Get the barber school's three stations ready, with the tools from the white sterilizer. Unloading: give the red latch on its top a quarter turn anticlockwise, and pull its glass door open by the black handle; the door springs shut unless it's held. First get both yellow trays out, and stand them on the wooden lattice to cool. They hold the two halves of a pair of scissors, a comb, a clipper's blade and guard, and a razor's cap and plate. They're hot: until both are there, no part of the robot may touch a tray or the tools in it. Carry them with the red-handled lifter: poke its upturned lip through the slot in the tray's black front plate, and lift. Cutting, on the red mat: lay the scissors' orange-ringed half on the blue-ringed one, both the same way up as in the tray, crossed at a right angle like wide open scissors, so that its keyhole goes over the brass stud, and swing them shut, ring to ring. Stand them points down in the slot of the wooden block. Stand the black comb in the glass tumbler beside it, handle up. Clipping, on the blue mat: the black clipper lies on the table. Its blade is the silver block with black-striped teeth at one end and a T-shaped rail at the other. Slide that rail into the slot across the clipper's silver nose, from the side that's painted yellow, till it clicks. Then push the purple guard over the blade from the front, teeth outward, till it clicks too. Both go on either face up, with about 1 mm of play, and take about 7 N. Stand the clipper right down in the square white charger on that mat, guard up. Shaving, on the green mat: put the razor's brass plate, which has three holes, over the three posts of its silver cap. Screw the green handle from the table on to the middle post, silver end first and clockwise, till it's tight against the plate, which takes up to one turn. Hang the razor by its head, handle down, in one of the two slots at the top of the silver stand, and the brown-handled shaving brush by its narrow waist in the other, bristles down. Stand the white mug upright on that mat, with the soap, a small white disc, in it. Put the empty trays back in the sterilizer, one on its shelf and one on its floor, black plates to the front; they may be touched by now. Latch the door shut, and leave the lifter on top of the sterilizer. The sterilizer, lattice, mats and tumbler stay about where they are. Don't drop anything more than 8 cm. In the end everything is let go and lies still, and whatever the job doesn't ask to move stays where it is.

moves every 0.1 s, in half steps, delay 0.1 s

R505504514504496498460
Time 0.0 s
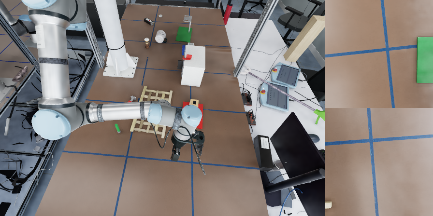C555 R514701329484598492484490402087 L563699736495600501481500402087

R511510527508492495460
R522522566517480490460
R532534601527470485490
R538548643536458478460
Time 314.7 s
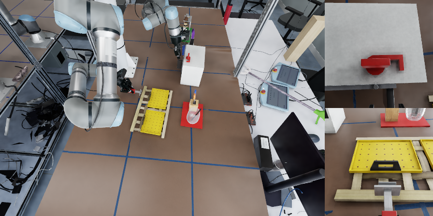C555 R448736459569571487482499402021 L534697509524596489479494402038

L509540487
L507530491
L506522495
L504516498
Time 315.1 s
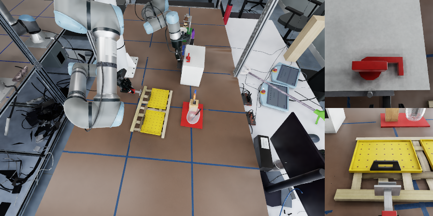C555 R448736459569571487482499402021 L535703507524596488481492402038

L502512500
L500508500
L500506502
L498506502
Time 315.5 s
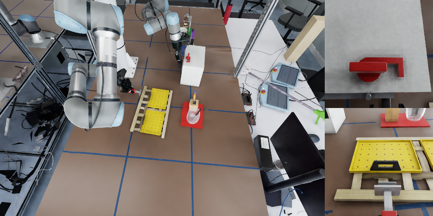C555 R448736459569571487482499402021 L536704507524596488481492402038

L500504502
hold
hold
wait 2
L500500500502500500462
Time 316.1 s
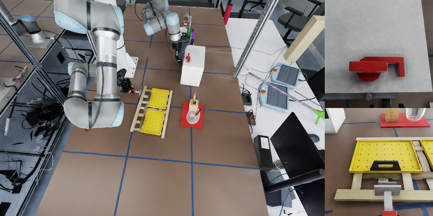C555 R448736459569571487482499402021 L536704507524596488481492402038

L500498500502500500462
L500498500502500500462
hold
L500496498500500500477
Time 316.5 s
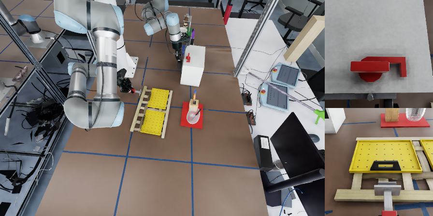C555 R448736459569571487482499402021 L536705507524596488481493402018

L500496498500500500487
L500496498500500500487
L500496498500500500487
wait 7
L488498503498508500490
L475498508498516500490
L442498524500536500490
L415498538500554500490
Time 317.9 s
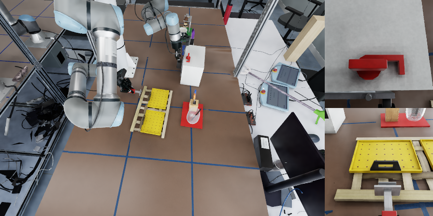C555 R448736459569571487482499402021 L534705507524596488479493403013

L395500556500570500490
L382500571500580500490
L382500588500586500490
L383500600500588500490
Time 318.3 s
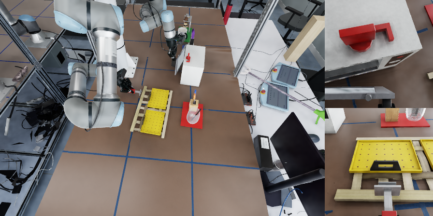C555 R448736459569571487482499402021 L521705514519596481450493413013

L392500613500588500490
L401500622500590500490
L414500633500590500490
L425500640500590500490
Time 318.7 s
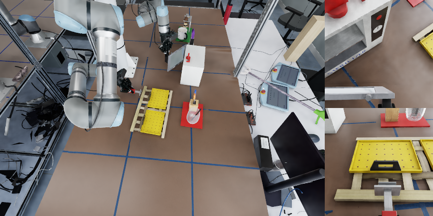C555 R448736459569571487482499402021 L510705526512596476425493434013

L440500646500590500490
L452500651500590500490
L469500656500590500490
L483500658500590500490
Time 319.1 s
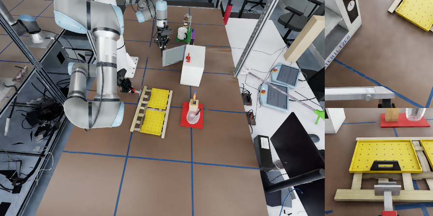C555 R448736459569571487482499402021 L502705542502596474406493466013

L499500659500590500490
L513500659500590500490
L529500656500588500490
L542498651500588500490
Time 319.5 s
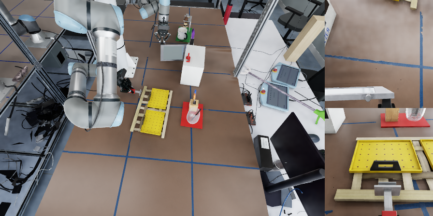C555 R448736459569571487482499402021 L501705561492596475400493503013

L549498634500578500490
L553498615500570500490
L547498592500556500490
L541498570500546500490
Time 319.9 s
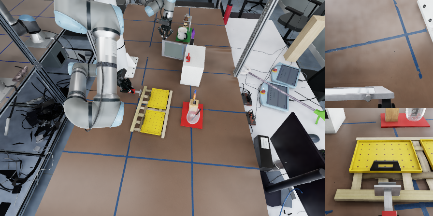C555 R448736459569571487482499402021 L506705577484596479407493536013

L531498551500532500490
L524498536500522500490
L516498525500516500490
L514498519500512500490
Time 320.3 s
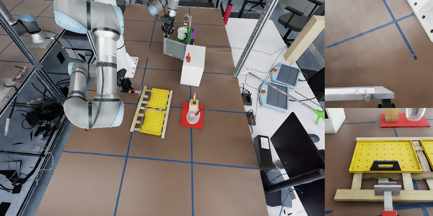C555 R448736459569571487482499402021 L511705584481597482414493551013

L509500513500508500490
L507500509
L503498506
L502498504
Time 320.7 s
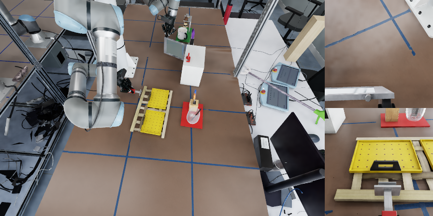C555 R448736459569571487482499402021 L512705586481597482416493554013

hold
hold
R512508499
R524518496
R544526494
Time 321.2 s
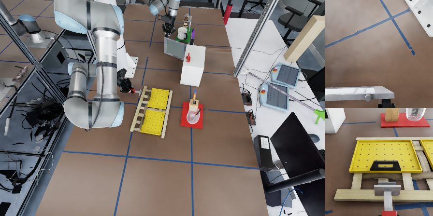C555 R448737459569571487482499402021 L512705586481597483416493554013

R559532488
R561530488
R559526486
R545520490
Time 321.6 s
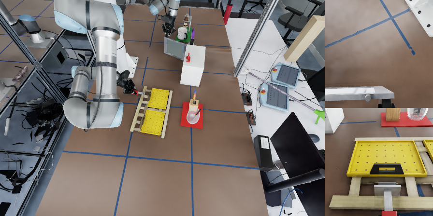C555 R454740458569571487482499402021 L512705586481597483416493554013

R535516491
R526512494
R520510494
R514506497
